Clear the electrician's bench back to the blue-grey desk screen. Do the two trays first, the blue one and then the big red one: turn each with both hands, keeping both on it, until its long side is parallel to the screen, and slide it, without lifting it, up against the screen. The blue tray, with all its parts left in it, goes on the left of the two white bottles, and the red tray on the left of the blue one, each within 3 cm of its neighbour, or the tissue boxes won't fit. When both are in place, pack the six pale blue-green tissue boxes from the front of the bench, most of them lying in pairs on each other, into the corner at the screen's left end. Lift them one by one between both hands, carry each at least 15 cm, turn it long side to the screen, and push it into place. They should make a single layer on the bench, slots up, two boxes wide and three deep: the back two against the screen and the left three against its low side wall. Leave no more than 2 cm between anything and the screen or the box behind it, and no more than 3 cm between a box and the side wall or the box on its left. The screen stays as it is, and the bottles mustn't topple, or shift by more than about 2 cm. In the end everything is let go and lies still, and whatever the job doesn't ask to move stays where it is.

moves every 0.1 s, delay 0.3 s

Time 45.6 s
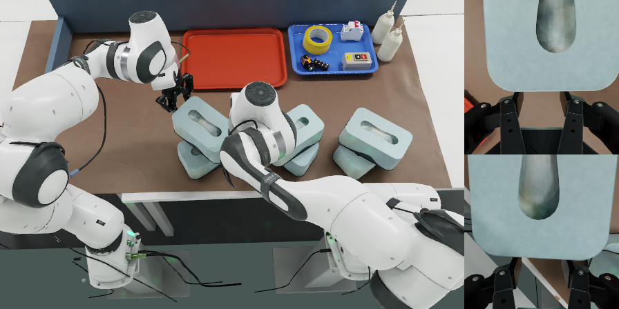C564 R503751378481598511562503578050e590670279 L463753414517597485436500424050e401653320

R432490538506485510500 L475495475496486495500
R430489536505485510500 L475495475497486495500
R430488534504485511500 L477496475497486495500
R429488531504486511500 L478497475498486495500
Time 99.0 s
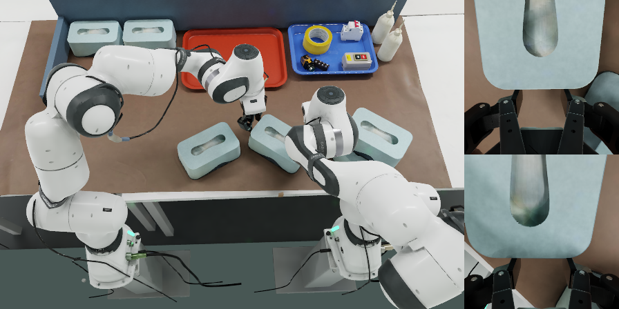C564 R569780386502600500557499582052e596669279 L523781415511599491440499420052e420668367

R473488513507499509500 L533497482497498493500
R468483516508499510500 L538495478496499492500
R466475517508499511500 L541487476496499492500
R464466519509499511500e500512486 L544479474495499491500
R465454518509499511500e501517480 L544466474495499491500
R465442517508498511500 L544454473495499491500
R466432515508498511500 L544444471495499490500
R467439515509498510500 L544452469495498490500
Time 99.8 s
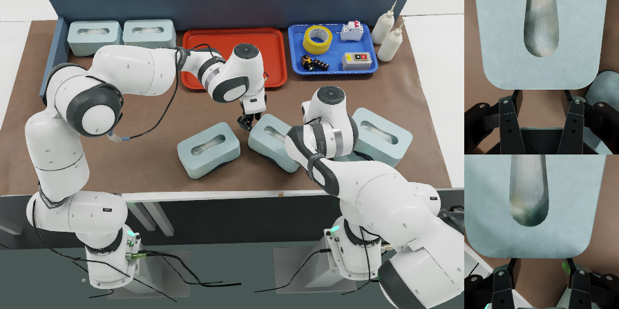C564 R569779386502600500558499582052e596669279 L523780415510599491440499420052e420668366

R467438513509497510500 L543450468494498489500
R468437512509497510500 L543450467493498489500
R469433511508497509500 L544446466493498489500
R469436511508497510500 L544448467493499489500
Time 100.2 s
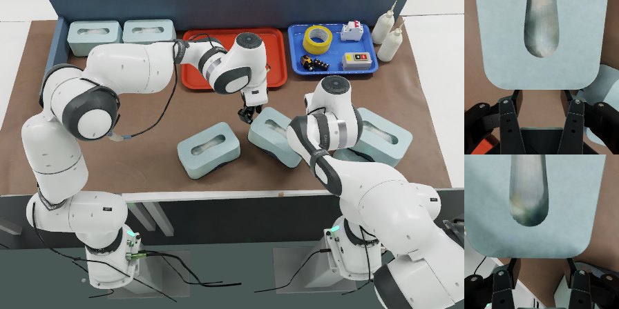C564 R568770387500600500558500581052e596672275 L523770417509599493440499420052e420666363

R468440510508498510500 L543452467493499489500
R468453510508498510500 L543464467493499488500
R468464509508498509500 L543476466492499488500
R468472509508498509500 L544484466492499488500
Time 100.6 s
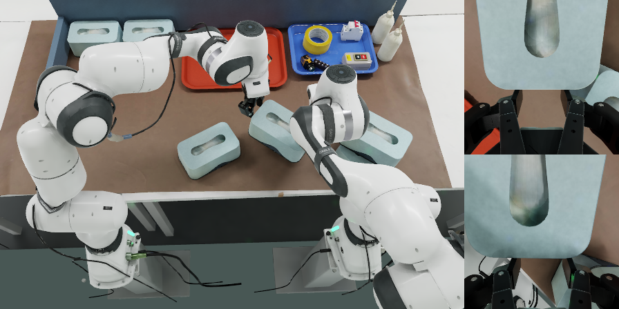C564 R569759388500600500558500582052e596675272 L523759417508599493440499420052e419663359

R469476508508498509500 L544487465492499489500
R469477508508498509500 L544488465492499489500
R469477508508498509500 L544488465492499489500
R469477508508498509500 L544488465492499489500
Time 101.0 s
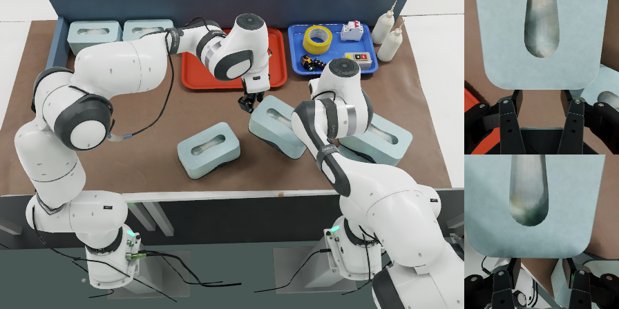C564 R568754388500600501558500582052e596676271 L523755417509599493440500420052e418662357

R469477508508498509500 L544488465492499489500
R461474512508497509500 L536486467492498489500
R454472515508496510500 L529483469492497488500
R441471520509494511500 L516483473492495488500
R429473524508492512500 L505484475493494489500
R433478522507493512500 L509487474495495490500
R426483523506493513500 L503491476496494491500
R422487523504493514500 L499493477497494492500
R429488521504494514500 L508494476497495491500
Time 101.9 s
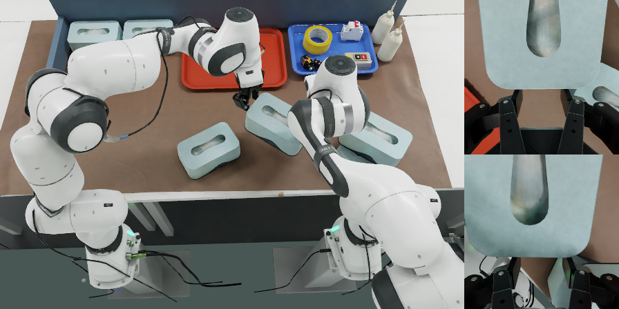C564 R564750390500600504555496583052e596675272 L518752418512599489443498418052e417660354

R425488522504494514500 L504495478498495492500
R421487522504493514500 L501495480498495491500
R428487519504495514500 L509495479498496491500
R423486520504494515500 L504495481499496491500
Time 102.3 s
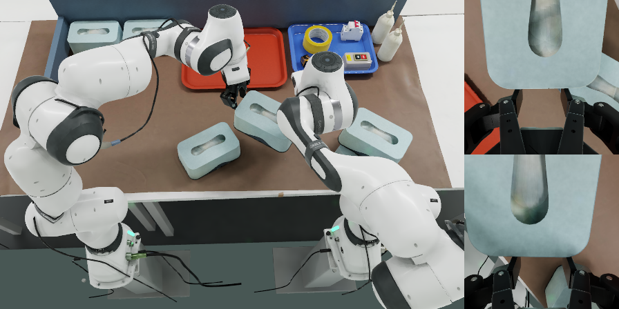C564 R556750394498600506551496586052e595671277 L509752419512599489447497415052e415657346

R420486520504494515500 L500495482499495492500
R427486517504495514500 L508495481499496491500
R422486518503494515500e500480534 L503496482499496492500
R431486513503495514500e502484528 L514495480499497492500
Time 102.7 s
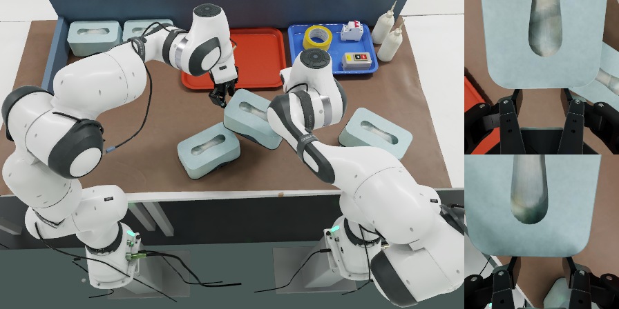C564 R547750397496600507546496589052e593667283 L498751421513599489451497413052e416655337

R425485514503495515500 L507496482498497492500
R419485515503494515500 L501496483498496491500
R425485512503495514500 L508496482498497491500
R420485512502495514500 L503496482498496491500
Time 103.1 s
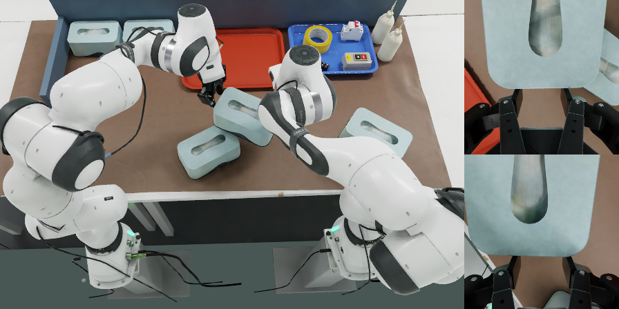C564 R540750400494600507543496590052e592664288 L491751422513599491454498411052e417655331

R431486509502496513500 L514495481498497492500
R425485510502495514500 L508495482498496492500
R419485511502494514500 L502495483498495492500
R425485509502495514500 L508495483498496491500
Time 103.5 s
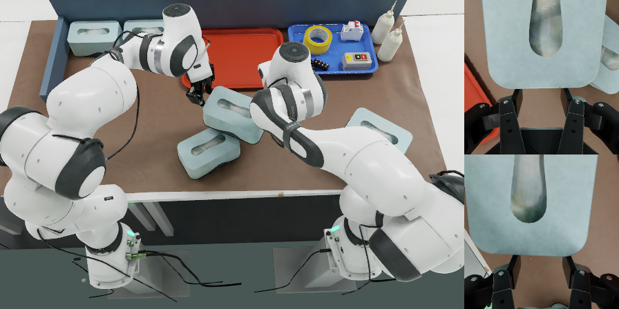C564 R532750403491599507539497592052e591661294 L482752423514599491458498409052e417654326

R421485509502495514500 L503495483498496491500
R418485508502494514500 L500495484499495491500
R426485506502495513500 L509495483499496491500
R422485506502494513500 L505495484499495491500
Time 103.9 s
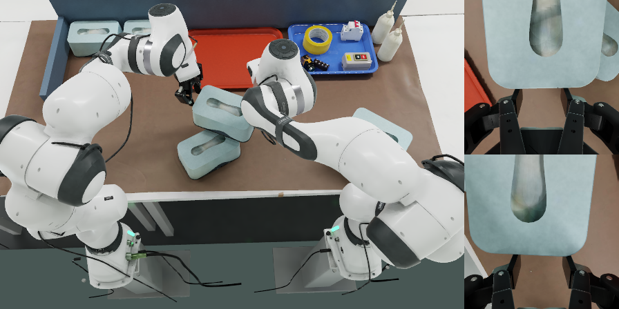C564 R523751406488599507536497593052e590659300 L473752423515599491461497408052e418654322

R420485506501494513500 L502494485499494491500
R427484504501495512500 L510494484498495491500
R423484503501494513500 L505494485498495491500
R420484503501494513500 L501495486499494491500
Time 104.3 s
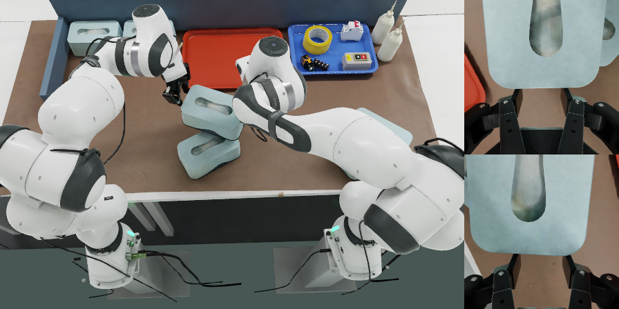C564 R514751408485599507532498595052e589657306 L463752423515598492465497406052e417654318

R428484501501495512500 L509495486499496491500
R423484500501495513500 L505496485499495491500
R421483499500494513500 L501496485499494491500
R428483498500495513500e507496547 L509495485499495491500
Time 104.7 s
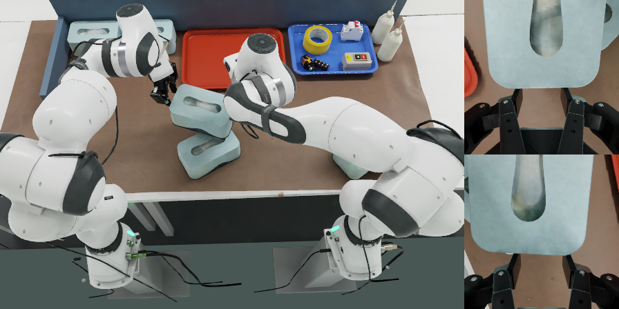C564 R505751410482598507527498596052e588655314 L453752423516598492469497405052e417654316

R424483496500495514500 L505495485499495491500
R422483496499494514500 L501495486500494491500
R429484494499495514500 L509496486500496491500
R426483492498495515500 L505496485499495491500
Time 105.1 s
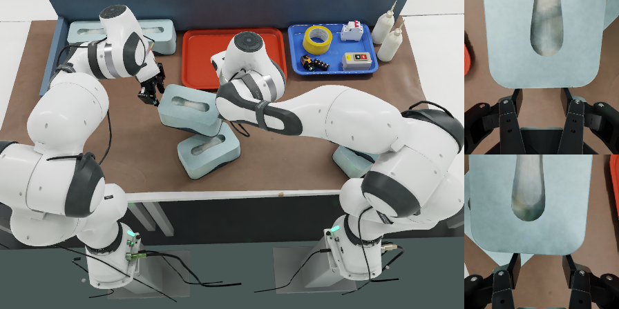C564 R495750413480598507522497597052e588654325 L443752423517598492473497404052e417655313

R424483492497494515500 L503496485499495491500
R419484492498494515500 L497496485499494491500
R427484489496496515500 L505497485499496491500
R424486487495495516500 L502497484499495492500
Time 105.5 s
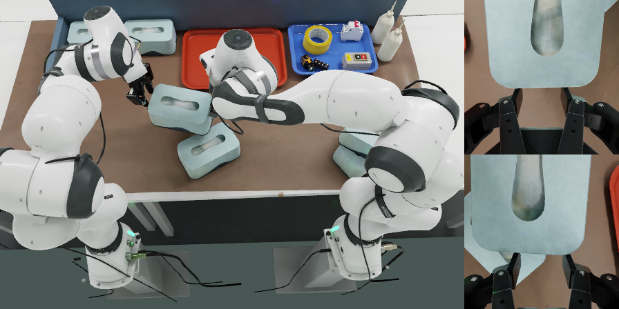C564 R488750414478597508519496598052e590654336 L435752423518598493477497403052e417655311

R422488487495495515500 L500497484500495492500
R430488485496496514500 L508497484500496493500
R425489483496496514500 L502497483499496493500
R421489483496495514500 L498498483499495494500
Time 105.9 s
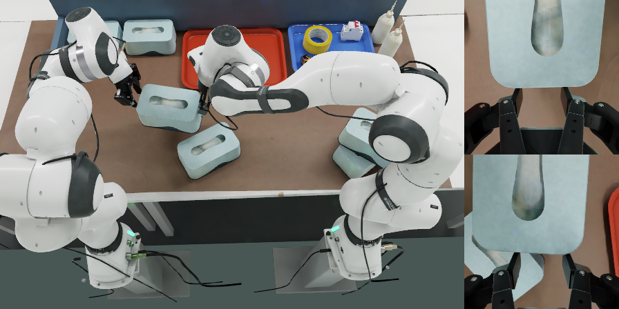C564 R478750417475596507514497599052e593657351 L426752423520598494482498402052e416655310

R428488482497496513500 L506497484499496494500
R423489481496495513500 L501498484499495494500
R420492481496495513500 L498500483499495493500
R428491480496496512500 L506500484499496493500
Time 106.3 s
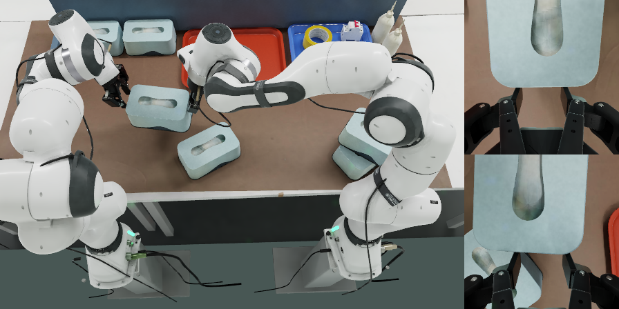C564 R469750418471596505510498600052e591661361 L416752422521598495486498401052e416655309

R424494479496496512500 L501502484499495493500
R422499479496495511500 L499507483499495494500
R430496478496496510500 L507506485499496494500
R427500477496496511500 L504510485499496494500
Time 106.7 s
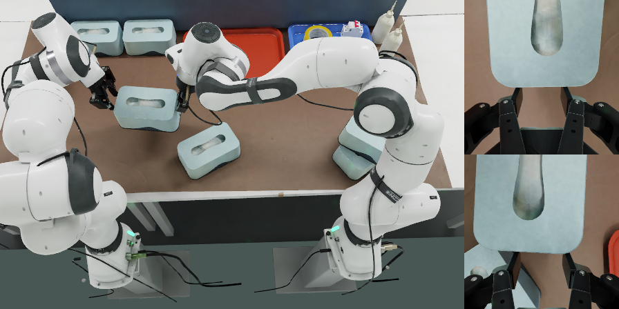C564 R460751419468595504505498600052e587665368 L407752420522597496490498400052e416655309

R424503478496496511500 L501514486500495494500
R432500478497497511500 L508512488500496494500
R427502478497497511500 L504516488500496494500
R424503477497497511500 L500519488499496494500
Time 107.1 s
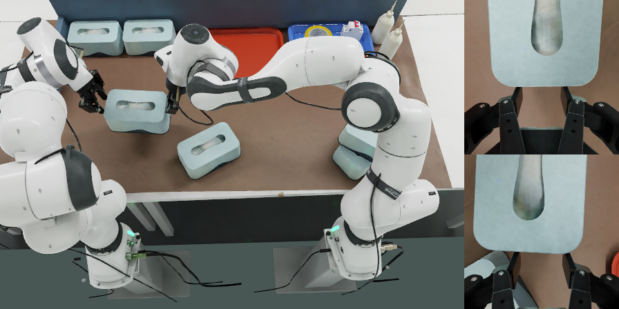C564 R451754419466594502501499600052e582671374 L398754418523597497495498400052e415655309

R431498477497498510500 L507516490499497494500
R430499476497498510500 L505518490499498493500
R437495477497499510500 L513516493499499493500
R437494477498500510500 L512517493498499493500
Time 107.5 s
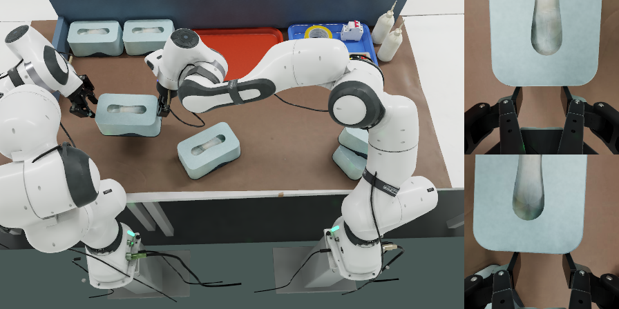C564 R443759418464593500497499600052e576677378 L390757416523597498499499400052e415655309

R437493476498500509500 L512518493498499494500
R438492475498501509500 L512518493498500494500
R440491475498501509500 L514517493498500494500
R444489475498501509500 L518515493498500493500
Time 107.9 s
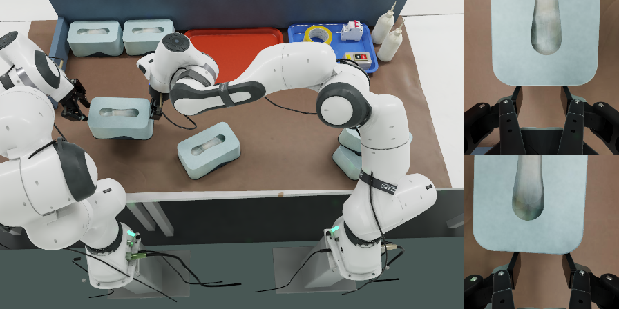C564 R436763418463593499495500600052e571683380 L383760414523597499500499400052e413654311

R447488475498501509500 L521514494498500493500
R449487475498501509500 L523513494498500493500
R449486475498501509500 L523513494498500494500
R449486474498502509500 L522513494498501494500
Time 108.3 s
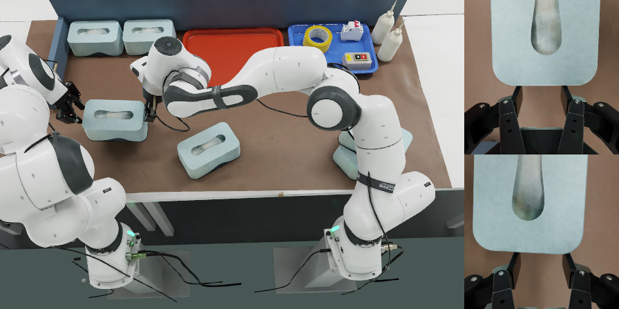C564 R431765418464593498495500600052e566687380 L378762414523597500501499400052e412654313

R448486474498502509500 L522513494498501494500
R450485474498502509500 L524512493498501494500
R453484475499501510500 L526511494497500494500
R455482476499501510500 L529509494497500493500
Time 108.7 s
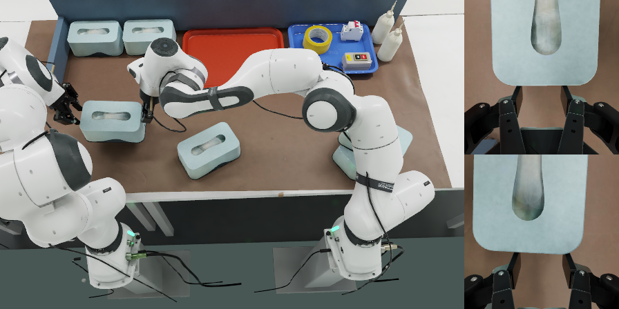C564 R429767417464593498495500600052e564689380 L376764414523597500501499400052e411654314

R457481476499501510500 L531509494497500493500
R457480476499501510500 L531508495498500493500
R457480476499501510500 L531508495498500493500
R457480476499501510500 L531508495498500493500
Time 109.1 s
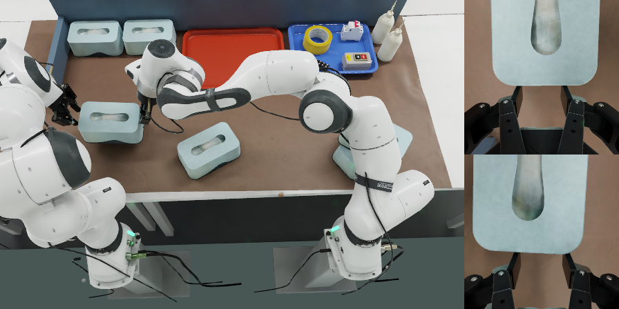C564 R427768417464593498495500600052e562691380 L374764413523597499501499400052e410653315

R458480476499501510500 L531508495498500493500
R458480476499501510500 L531508495498500493500
R458486474499501509500 L531514495498500494500
R458491473499501509500 L531521494498500494500
R458499471499501509500 L530532494498500494500
R458506470499501508500 L529540494498500494500
R459508471499501508500 L528542495499500495500
R461509472500502508500 L527540496499499495500
R465506474500502508500 L525534498500499495500
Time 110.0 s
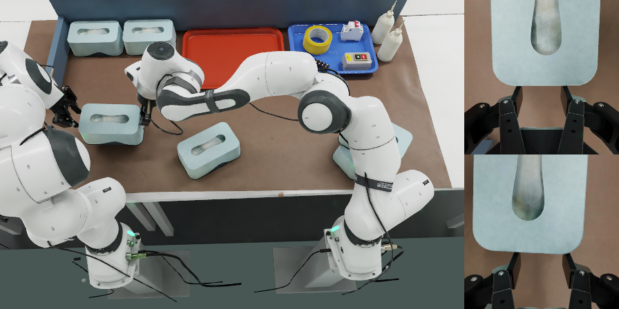C564 R427770416465594498495501600052e562692380 L374768413523597499501499400052e410653316

R468503476500501507500 L524528498500498495500
R472502476500501507500 L522523499500498495500
R474501477500501506500 L521521499501498495500
R475499477500501506500 L521517499501498495500
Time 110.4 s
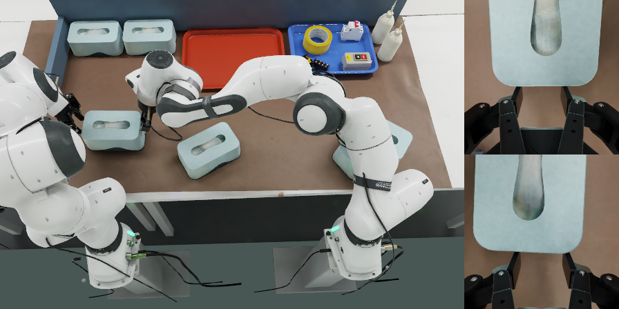C564 R426778415466594498496501600052e560694381 L373778412522598498500498400052e407653321

R477502477500500505500 L519518498501498496500
R478504477500500505500 L518518497500498496500
R479507477500500504500 L517519497500498496500
R480507477500500504500 L516519496500498496500
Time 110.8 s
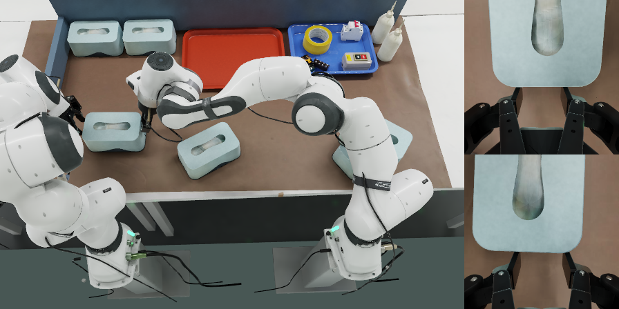C564 R426779416466594498496501600052e559695381 L373780412522598499500499400052e406653323

R481508477500500504500 L515520496500498497500
R482508477500500503500 L514520496500498497500
R483506477501500503500 L514518496500498497500
R483503477501500503500 L514515496500498497500
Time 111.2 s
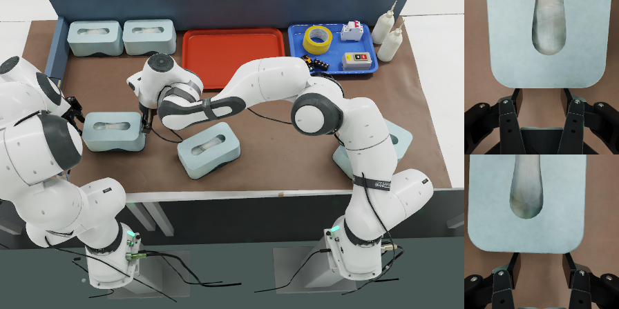C564 R426781416466594498497501600052e559696381 L373782413522598499500499400052e405653324

R482500477501500504500 L514513496500498497500
R482499477500500504500 L514512496501498497500
R482498477500500504500 L514511496501498497500
R482498477500500504500 L514511496501498497500
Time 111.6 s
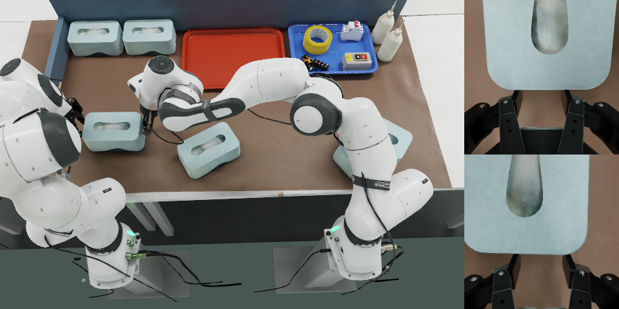C564 R426783416466594498497501600052e559697381 L373784413522598499501499400052e404653325

R482498477500500504500 L514511496500498497500
R482498477500500504500 L514511497500498497500
R482498477500500504500 L514511496500498497500
R486498477500500504500 L504511495501494498500
R489498477500500504500 L494511493501490500500
R489498477500500504500 L480510489501485502500
R490498477500500503500 L468507487500481503500
R486499477500499503500 L459502482500479504505
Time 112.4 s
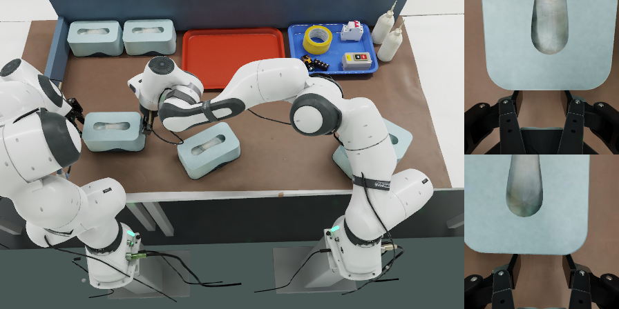C564 R426783416465594498497501600052e559697381 L372784413522598499501499400052e404653325

R481500478500499504500 L454498478500478506505
R470501477500499506500 L457493472499477507507
R461502476500499508500 L462489467499476508500
R452503477500499509500 L468484462499474509500
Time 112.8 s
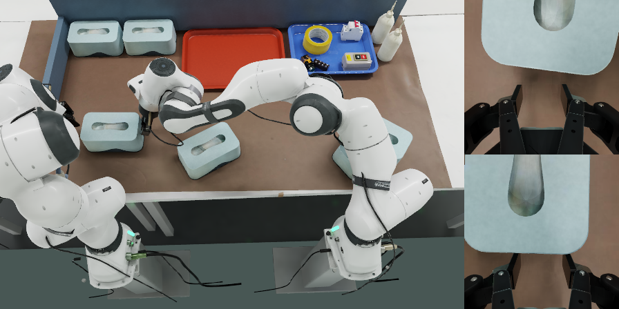C564 R424783415463593499497500600052e558697381 L362785409519598502518499402056e404653325

R446503478500500510500 L472481457499473510500
R442503479500500510500 L477480454498472510505
R440503480500500510500 L481480452498471510505
R438503480500499511500 L487484454497470509507
